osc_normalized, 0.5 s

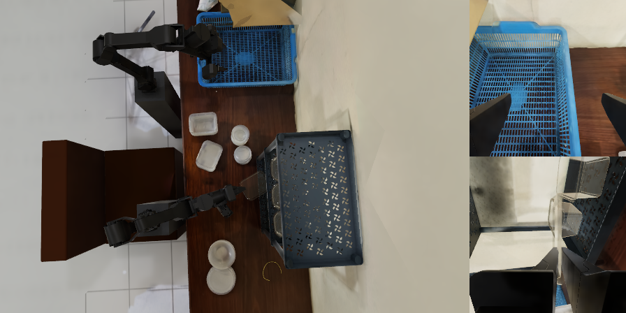R 399 -192 162, 93 26 -25, -23 -10 -97, 2. L 353 303 269, 74 -1 -67, -1 -100 0, 86. Camera 358 -190 1363, 1 11 -99, 100 -6 1

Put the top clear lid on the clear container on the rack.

[0.397, -0.230, -0.104, 0.045, -0.074, -0.317, 1.00, 0.000, 0.000, 0.000, 0.000, 0.000, 0.000, -1.00]
